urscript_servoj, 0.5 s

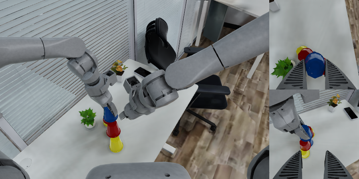R joints 66 -32 -133 -140 155 -4 -43, 428 23 274, 44 25 -86, 50 -87 0, 71. L joints -45 41 123 -102 -127 56 21, 507 117 198, 16 -15 -98, -65 -76 1, 59. Camera -56 3 899, 71 -1 -71, -2 -100 -2
servoj([1.1433, -0.5531, -2.3158, -2.4436, 2.6999, -0.0655, -0.7558]) # right
rq_move(103) # right
servoj([-0.7865, 0.7205, 2.1480, -1.7745, -2.2238, 0.9845, 0.3587]) # left
rq_move(129) # left

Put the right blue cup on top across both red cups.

servoj([-0.7840, 0.7238, 2.1489, -1.7724, -2.2126, 0.9830, 0.3514]) # left
rq_move(102) # left
